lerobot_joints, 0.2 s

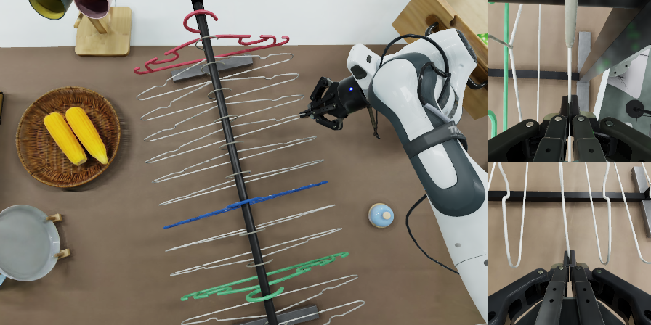R joints 10 40 -7 -74 47 105 -112, 705 -151 135, -9 64 -76, 98 19 5, 4. L joints -34 -41 -26 -151 -35 131 40, 208 0 225, 11 -41 -90, -97 -26 0, 3. Camera 467 2 874, 16 0 -99, -2 -100 0
{"right_j1.pos": 9.6, "right_j2.pos": 40.0, "right_j3.pos": -6.7, "right_j4.pos": -73.8, "right_j5.pos": 47.0, "right_j6.pos": 104.5, "right_j7.pos": -111.8, "right_grip.pos": 4, "left_j1.pos": -33.7, "left_j2.pos": -41.0, "left_j3.pos": -25.7, "left_j4.pos": -150.9, "left_j5.pos": -35.5, "left_j6.pos": 131.3, "left_j7.pos": 40.4, "left_grip.pos": 4}

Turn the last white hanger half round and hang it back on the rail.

{"right_j1.pos": 9.4, "right_j2.pos": 39.7, "right_j3.pos": -6.9, "right_j4.pos": -72.1, "right_j5.pos": 46.2, "right_j6.pos": 102.8, "right_j7.pos": -110.4, "right_grip.pos": 0, "left_j1.pos": -34.5, "left_j2.pos": -39.3, "left_j3.pos": -26.3, "left_j4.pos": -152.1, "left_j5.pos": -36.4, "left_j6.pos": 133.9, "left_j7.pos": 41.5, "left_grip.pos": 0}
